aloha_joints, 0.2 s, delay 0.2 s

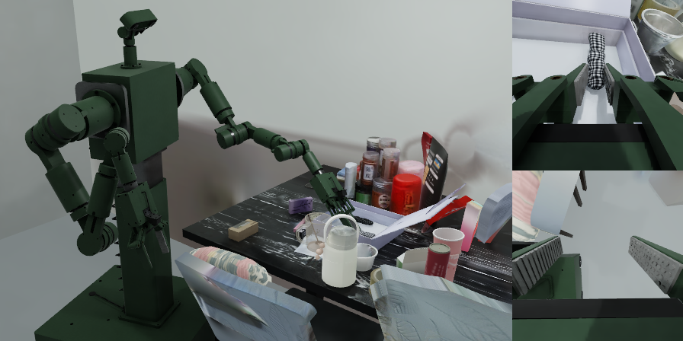R joints 123 -85 73 134 15 -147 -150, 320 -441 101, 31 -1 -95, -2 -100 0, 85. L joints -131 -107 124 -47 -8 39 -16, 761 71 37, 65 -42 -63, -43 -89 15, 22. Camera 1033 -1614 854, -32 88 -34, 94 34 0
[-2.294, -1.863, 2.167, -0.814, -0.131, 0.682, -0.286, 0.26, 2.152, -1.484, 1.267, 2.338, 0.270, -2.558, -2.623, 1.00]

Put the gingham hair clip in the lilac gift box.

[-2.294, -1.867, 2.168, -0.806, -0.121, 0.682, -0.288, 0.47, 2.152, -1.484, 1.267, 2.338, 0.270, -2.558, -2.623, 1.00]
